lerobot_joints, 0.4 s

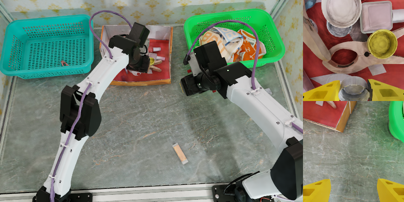R joints 21 92 74 -44 1 0, 365 -163 150, 42 16 -89, 36 -93 0, 52. L joints -26 148 138 -60 0 -13, 503 23 50, 29 -16 -94, -29 -95 7, 30. Camera 1 -2 858, 39 -1 -92, -6 -100 -1
{"right_j1.pos": 20.8, "right_j2.pos": 92.4, "right_j3.pos": 73.6, "right_j4.pos": -44.0, "right_j5.pos": 0.5, "right_j6.pos": 0.2, "right_grip.pos": 56, "left_j1.pos": -25.6, "left_j2.pos": 148.4, "left_j3.pos": 138.0, "left_j4.pos": -60.0, "left_j5.pos": 0.1, "left_j6.pos": -12.8, "left_grip.pos": 32}

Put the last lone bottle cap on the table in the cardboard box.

{"right_j1.pos": 20.8, "right_j2.pos": 92.4, "right_j3.pos": 73.6, "right_j4.pos": -44.0, "right_j5.pos": 0.5, "right_j6.pos": 0.2, "right_grip.pos": 56, "left_j1.pos": -24.9, "left_j2.pos": 150.5, "left_j3.pos": 139.4, "left_j4.pos": -58.6, "left_j5.pos": -0.1, "left_j6.pos": -14.1, "left_grip.pos": 46}
